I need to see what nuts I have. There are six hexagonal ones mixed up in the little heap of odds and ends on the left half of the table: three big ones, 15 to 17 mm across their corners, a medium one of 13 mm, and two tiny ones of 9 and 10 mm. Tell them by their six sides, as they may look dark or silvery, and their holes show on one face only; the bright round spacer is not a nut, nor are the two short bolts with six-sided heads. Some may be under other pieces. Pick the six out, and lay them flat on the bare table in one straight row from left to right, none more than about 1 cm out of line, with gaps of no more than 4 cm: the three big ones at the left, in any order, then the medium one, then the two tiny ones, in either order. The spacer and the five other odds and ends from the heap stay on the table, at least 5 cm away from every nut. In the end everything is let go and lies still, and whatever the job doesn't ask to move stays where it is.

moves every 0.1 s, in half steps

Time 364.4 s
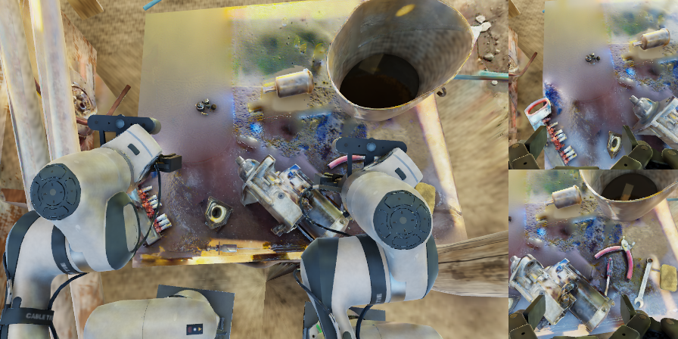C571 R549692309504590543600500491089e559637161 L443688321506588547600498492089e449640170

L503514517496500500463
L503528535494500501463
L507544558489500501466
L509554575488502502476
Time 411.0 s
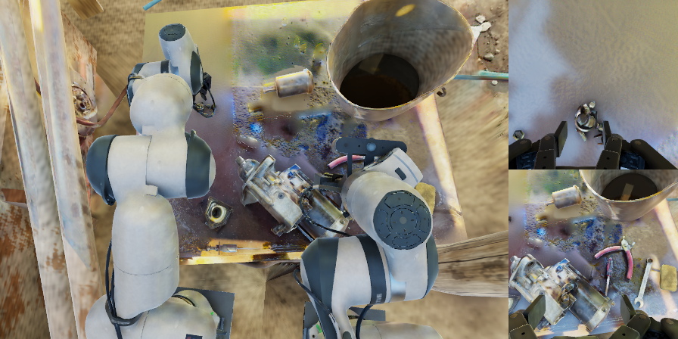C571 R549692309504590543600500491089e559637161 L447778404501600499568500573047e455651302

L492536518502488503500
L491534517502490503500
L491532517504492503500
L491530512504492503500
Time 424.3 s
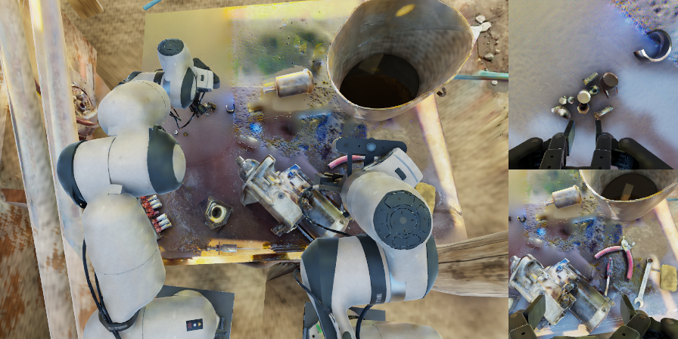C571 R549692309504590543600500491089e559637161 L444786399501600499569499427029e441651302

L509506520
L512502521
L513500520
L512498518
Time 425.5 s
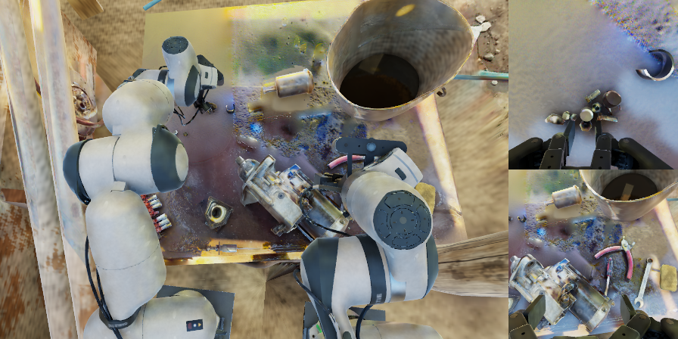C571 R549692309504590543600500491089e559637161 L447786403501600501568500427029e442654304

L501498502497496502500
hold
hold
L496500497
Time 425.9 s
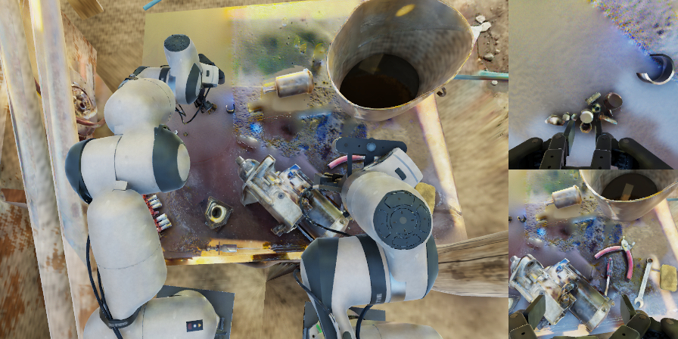C571 R549692309504590543600500491089e559637161 L447786404501600500569500428029e443654304

hold
hold
hold
hold
L500500500500500500472
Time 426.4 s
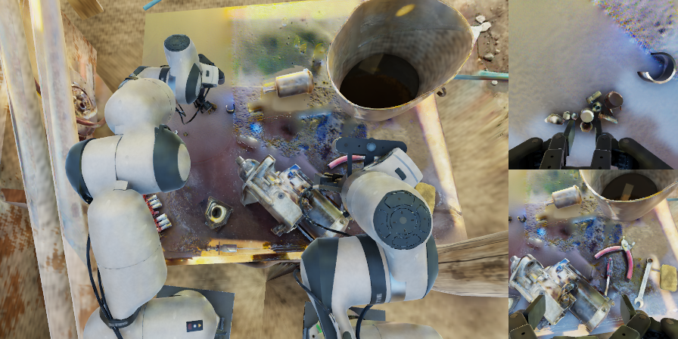C571 R549692309504590543600500491089e559637161 L447786403500600500569500428027e443654304

L500500500500500500472
L500500500500500500475
L500500500500500500485
L500500500500500500487
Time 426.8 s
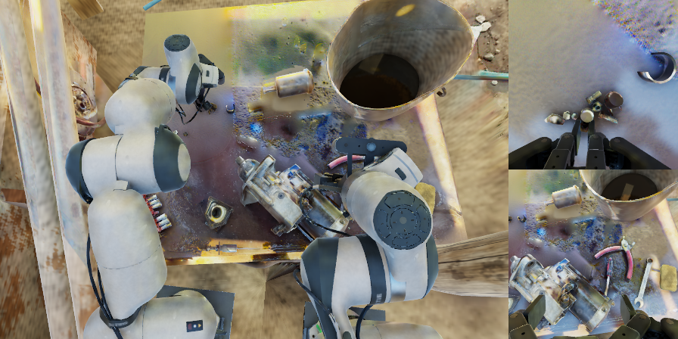C571 R549692309504590543600500491089e559637161 L447786403500600500569500428013e443654304

L500500500500500500487
L500500500500500500487
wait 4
L502494499
L502486499
L500472500
L499456498
L501448497
L501442493
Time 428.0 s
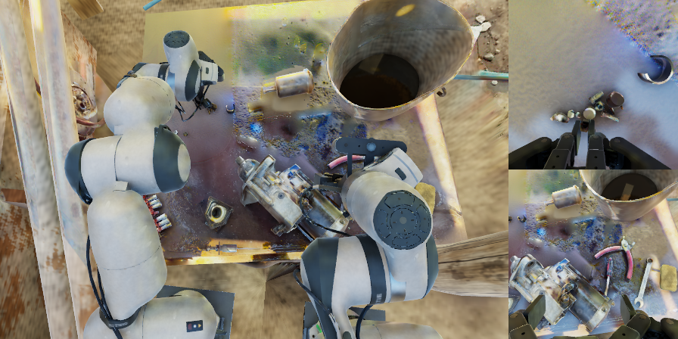C571 R549692309504590543600500491089e559637161 L447783405500600500569500428013e443653303

L500450475502492499490
L498462455504484495490
L494476423504478495490
L490484400506476494490
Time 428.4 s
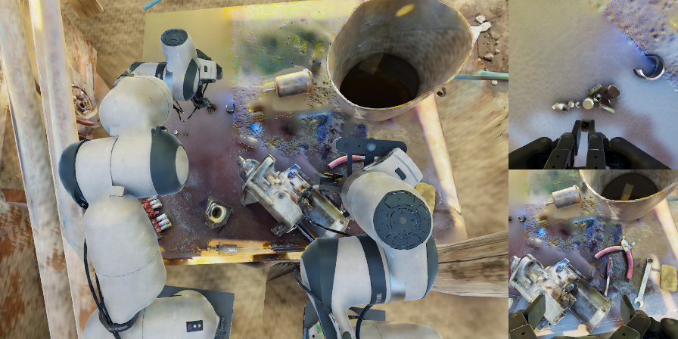C571 R549692309504590543600500491089e559637161 L446779401499600500574501433013e443648300

L490486403508480493490
L489484394508480493490
L488482392510480492490
L489480398510480492490
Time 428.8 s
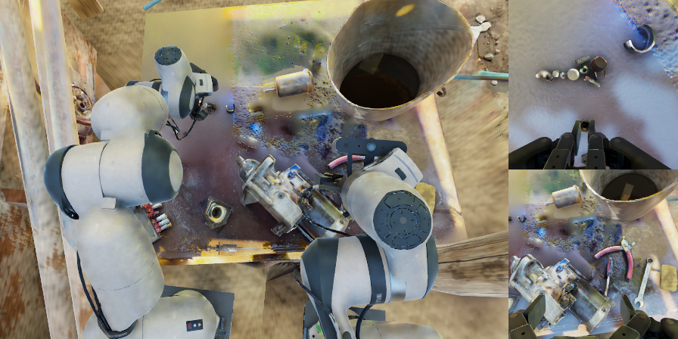C571 R549692309504590543600500491089e559637161 L444780389501600502580500440013e442641295

L492484406510478492490
L494486419510476492490
L496488438510480494490
L499494457510480494490
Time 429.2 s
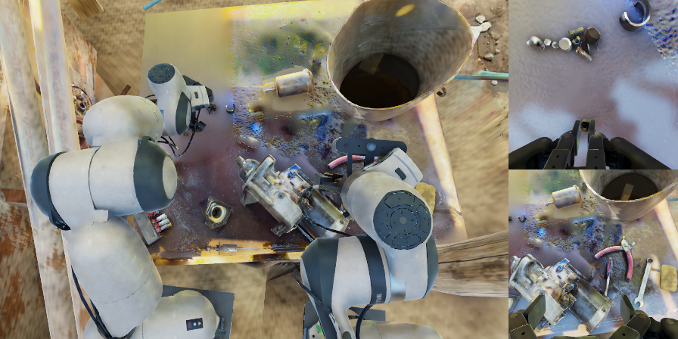C571 R549692309504590543600500491089e559637161 L443781380503600504586500448013e442636291

L502500474510476494490
L502504483509482495490
L502506487507488496490
L501506490507492496490
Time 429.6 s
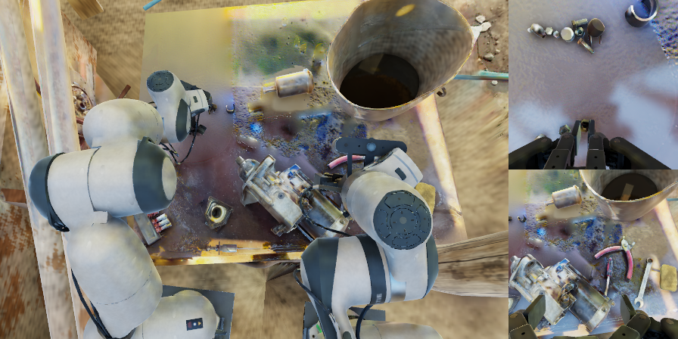C571 R549692309504590543600500491089e559637161 L443783378504600506589500454013e442636290

L502508495507494496490
L503514496508496498490
L501514497506496499490
L501512497505498497490
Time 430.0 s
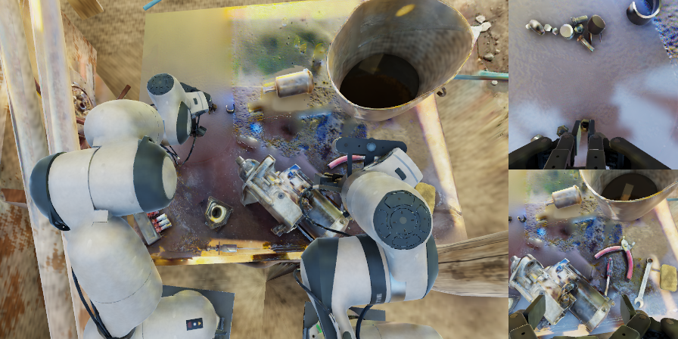C571 R549692309504590543600500491089e559637161 L443784377504600507589500455013e441636291

L502510499505498497490
L503506501506498499490
L501502502506498499490
L501500502506498499490
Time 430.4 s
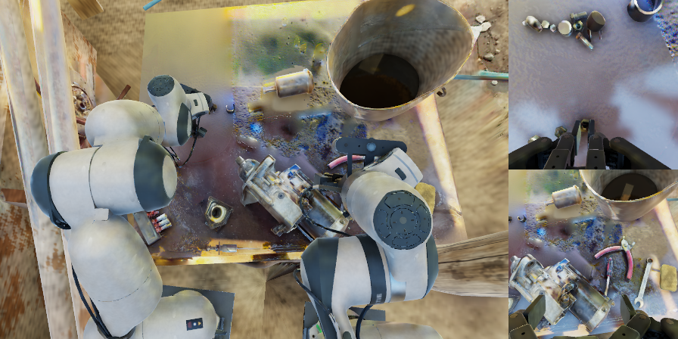C571 R549692309504590543600500491089e559637161 L443786377504600507589499455013e441637291

L501498502506498499490
L501498502506498499490
L501498502506498499514
L502498499503498498506
L503498496503498498506
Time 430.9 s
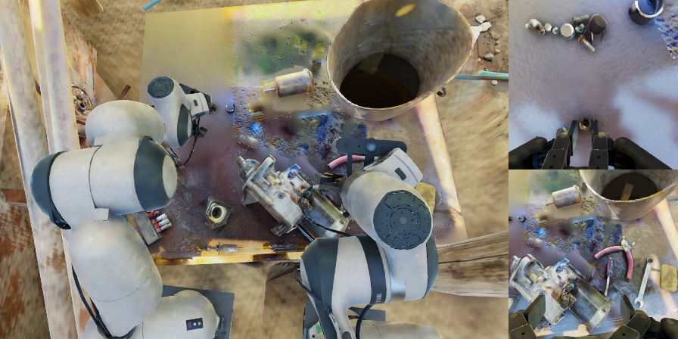C571 R549692309504590543600500491089e559637161 L443786378504600509590500456020e441637291

L503498496
L503478496
L501460497
L504450511497488499500
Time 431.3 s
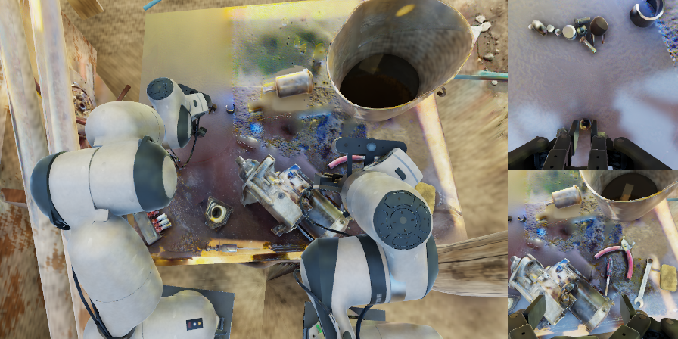C571 R549692309504590543600500491089e559637161 L443785378504599510590500457019e441637291

L508444523493474499500
L516456546489464501500
L524468572489460501500
L523482567489468501500
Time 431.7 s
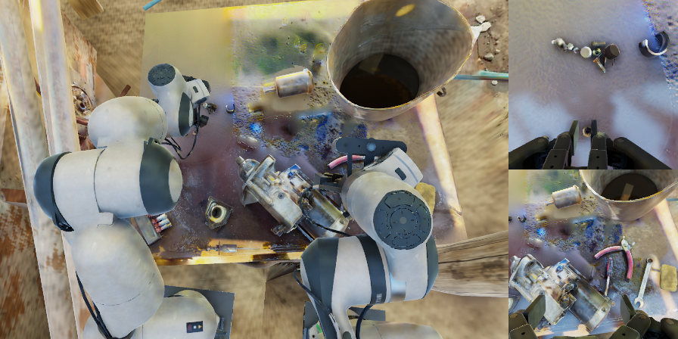C571 R549692309504590543600500491089e559637161 L445778384503600509596500473019e444636290

L522498577489468501500
L518512586487466501500
L512516576489470501500
L510522572489466501500
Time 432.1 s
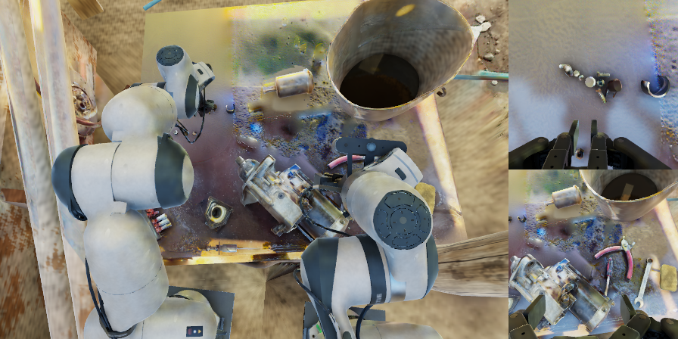C571 R549692309504590543600500491089e559637161 L448777394502600507599499489019e448640295

L510524563489462501500
L506528547487456501500
L503530535487454501500
L500534525489468501500
